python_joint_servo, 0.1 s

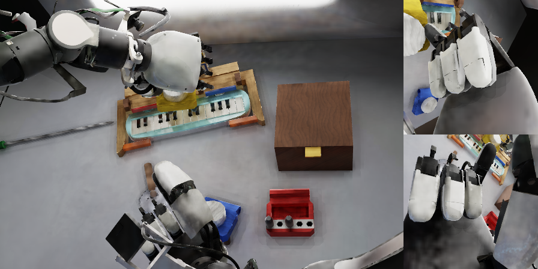R joints -50 -70 23 -113 -51 -130, 309 24 208, 96 8 27, -20 -48 85, 25, tips 39 99 68, 42 49 74, 22 76 5, 36 77 -8, 48 76 -26. L joints 13 -83 95 130 -38 -11, 559 96 103, -4 15 -99, 28 -95 -16, 42, tips 37 -100 66, 37 -32 69, 23 -70 6, 37 -68 -8, 51 -65 -21. Camera 6 -211 719, 56 29 -77, 20 -96 -22
right.servo_j([-0.868, -1.221, 0.407, -1.973, -0.896, -2.275])
right.gripper.move(0.025)
right.move_thumb(0.039, 0.099, 0.068)
right.move_index(0.042, 0.049, 0.074)
right.move_middle(0.022, 0.076, 0.005)
right.move_ring(0.036, 0.077, -0.008)
right.move_little(0.048, 0.076, -0.026)
left.servo_j([0.231, -1.450, 1.651, 2.276, -0.660, -0.195])
left.gripper.move(0.042)
left.move_thumb(0.037, -0.100, 0.066)
left.move_index(0.037, -0.032, 0.069)
left.move_middle(0.023, -0.070, 0.006)
left.move_ring(0.037, -0.068, -0.008)
left.move_little(0.051, -0.065, -0.021)

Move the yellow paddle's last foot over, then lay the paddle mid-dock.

right.gripper.move(0.031)
right.move_index(0.042, 0.050, 0.074)
left.servo_j([0.240, -1.456, 1.659, 2.262, -0.655, -0.178])
left.gripper.move(0.000)
